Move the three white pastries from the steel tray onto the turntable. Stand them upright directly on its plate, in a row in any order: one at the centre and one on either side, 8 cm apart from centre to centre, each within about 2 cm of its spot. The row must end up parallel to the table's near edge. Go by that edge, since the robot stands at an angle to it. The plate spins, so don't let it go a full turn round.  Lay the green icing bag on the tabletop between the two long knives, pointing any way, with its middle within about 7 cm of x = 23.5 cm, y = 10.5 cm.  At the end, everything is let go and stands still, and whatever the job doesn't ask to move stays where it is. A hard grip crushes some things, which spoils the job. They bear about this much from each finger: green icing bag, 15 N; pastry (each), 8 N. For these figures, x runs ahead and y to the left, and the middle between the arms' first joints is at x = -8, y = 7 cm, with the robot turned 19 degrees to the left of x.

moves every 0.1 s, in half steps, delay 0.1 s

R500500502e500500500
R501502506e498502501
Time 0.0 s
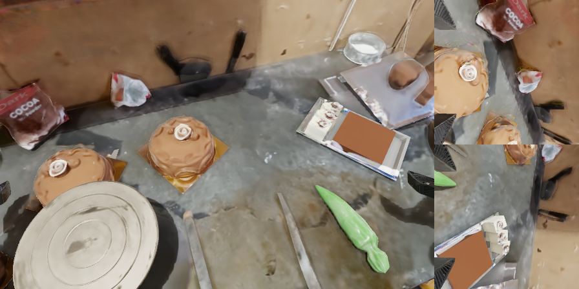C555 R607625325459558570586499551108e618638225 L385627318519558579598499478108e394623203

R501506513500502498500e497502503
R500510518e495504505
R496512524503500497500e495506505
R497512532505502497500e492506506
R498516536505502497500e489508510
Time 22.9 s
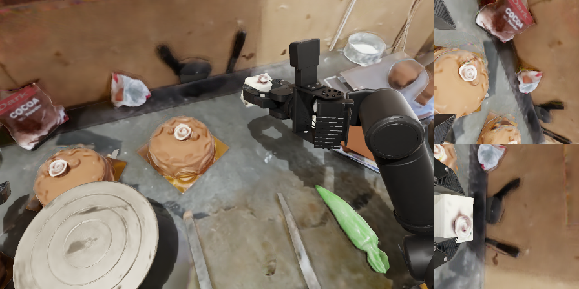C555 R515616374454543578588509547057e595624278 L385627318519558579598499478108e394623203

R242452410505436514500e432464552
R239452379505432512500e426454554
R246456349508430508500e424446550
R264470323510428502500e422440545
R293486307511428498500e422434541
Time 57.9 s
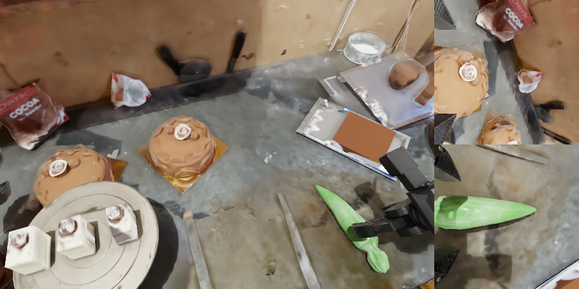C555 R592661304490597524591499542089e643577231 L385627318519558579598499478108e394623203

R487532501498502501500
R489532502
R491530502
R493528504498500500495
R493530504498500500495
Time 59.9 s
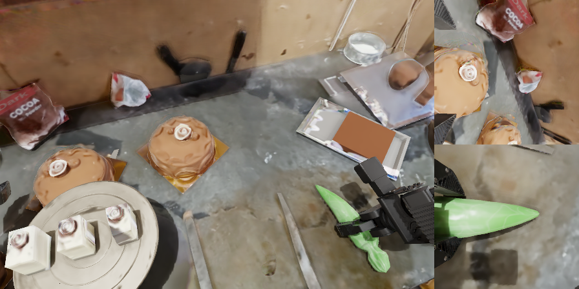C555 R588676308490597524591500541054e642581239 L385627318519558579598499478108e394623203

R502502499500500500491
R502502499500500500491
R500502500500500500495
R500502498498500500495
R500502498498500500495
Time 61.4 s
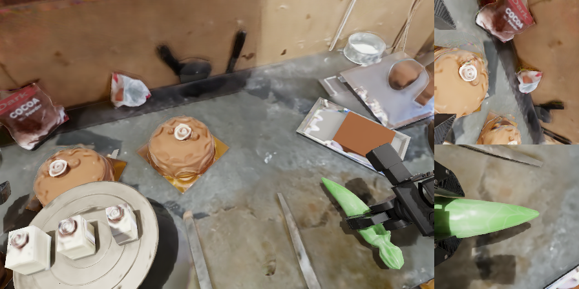C555 R588663307490597523591500542052e642579239 L385627318519558579598499478108e394623203

R499498504
R499498504
R499496504
R500498502
R500498502
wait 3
R489500504e498502510
R456506512502494500500e492510533
R410514518504488501500e482520566
R368518512503482503500e470530592
R340520497501480502500e456540609
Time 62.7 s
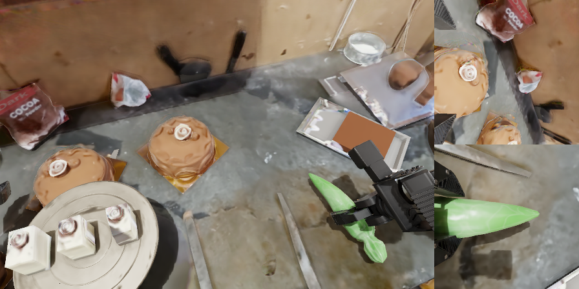C555 R577664311489596526589498545052e639582246 L385627318519558579598499478108e394623203

R326520479500480502500e440548615
R321520458497480503500e426554612
R333516440496480501500e418554602
R355512425494482501500e414552586
R384508425492484498500e420544567
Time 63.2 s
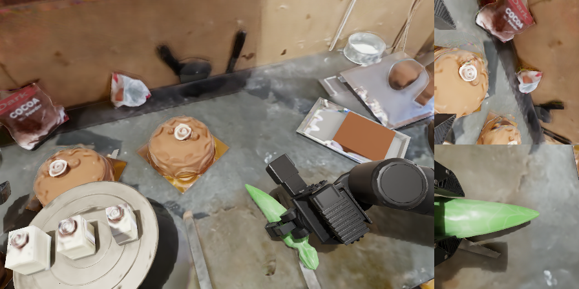C555 R533667303484596524581499558052e623593273 L385627318519558579598499478108e394623203

R417506435495488497500e433534548
R449504455496492499500e458522529
R479502477e483510510
R496502493
hold
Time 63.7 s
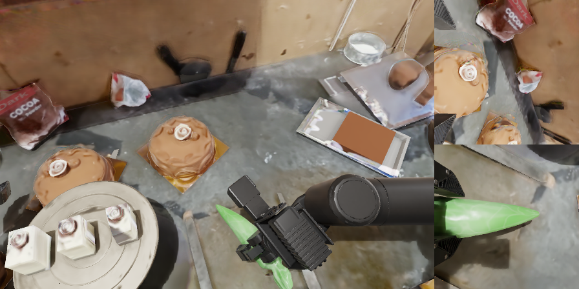C555 R522668294484597520578500563052e612599281 L385627318519558579598499478108e394623203

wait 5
R500512500
R500524500
R501532496
R501534494e497498503
R501526496e496490507
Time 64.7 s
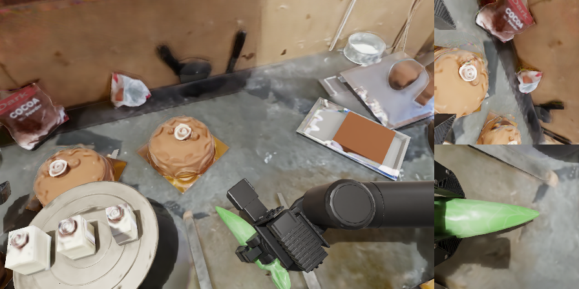C555 R521672294484597520578500563052e612601281 L385627318519558579598499478108e394623203

R502520500
R500522502
R500516498
R501508496
R501504496498500500533
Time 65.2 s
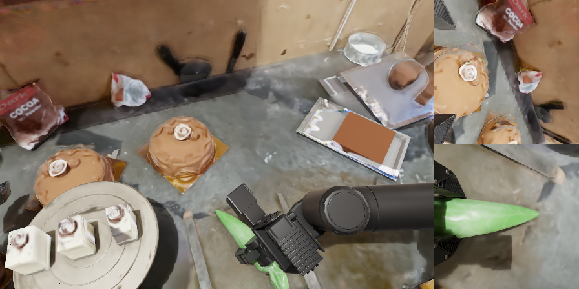C555 R521676294484597520578499563052e612600281 L385627318519558579598499478108e394623203

R501504496498500500533
R501502496498500500526
R500502498500500500511
hold
hold
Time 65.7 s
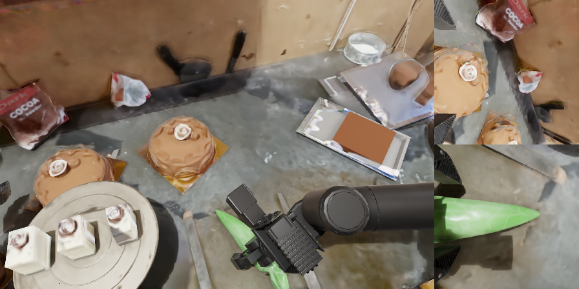C555 R522677294484597520578500563085e612600281 L385627318519558579598499478108e394623203

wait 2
R503480497500500500510
R506460493500500500510
R507426496502500499508
R510406494e513436505
R509394498e516424502
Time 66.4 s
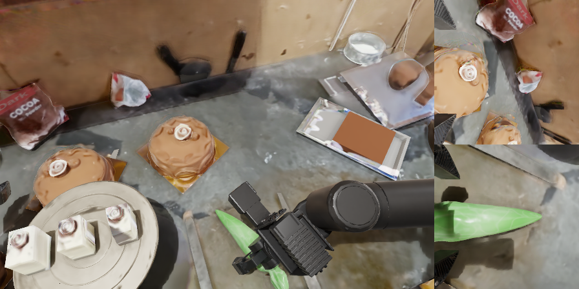C555 R523665290485597518578501563095e613595281 L385627318519558579598499478108e394623203

R515394499
R510414500
R505434503
R503466503e507462496
R501486506e505474497
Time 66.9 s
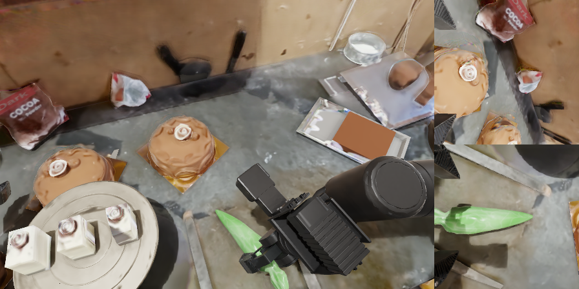C555 R525648288485597519578500563095e615583281 L385627318519558579598499478108e394623203

R503496505
R501498502
hold
hold
hold
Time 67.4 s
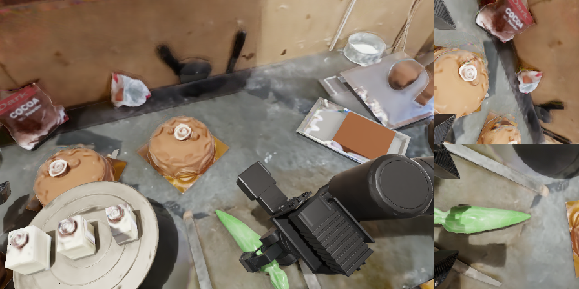C555 R525647289485597519577499563095e616581281 L385627318519558579598499478108e394623203

hold
hold
hold
hold
hold
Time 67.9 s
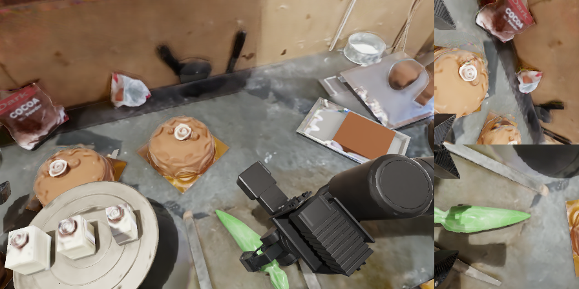C555 R525647289485597520578499563095e616580281 L385627318519558579598499478108e394623203

hold
hold
hold
hold
hold
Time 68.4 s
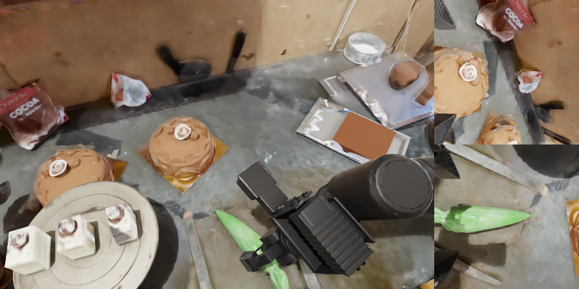C555 R525647289485597520578499563095e616580281 L385627318519558579598499478108e394623203

done
